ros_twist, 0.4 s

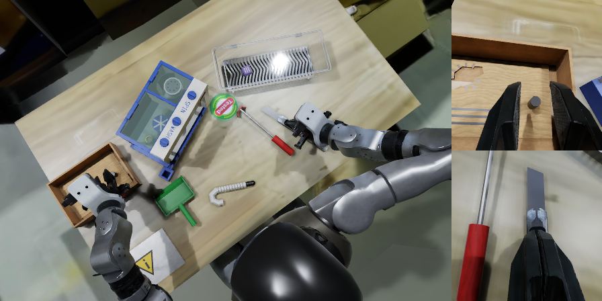R 151 -273 30, 72 8 -69, 11 -99 0, 0. L 411 127 84, 75 -24 -61, -20 -97 14, 23. Camera 149 -13 835, 10 -12 -99, -76 -65 0

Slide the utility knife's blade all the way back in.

right_twist: {linear: {x: -0.020, y: 0.001, z: -0.018}, angular: {x: 0.01, y: 0.00, z: 0.00}}
right_gripper: {position: 0.000}
left_twist: {linear: {x: -0.008, y: 0.000, z: 0.034}, angular: {x: 0.00, y: 0.00, z: 0.00}}
left_gripper: {position: 0.024}
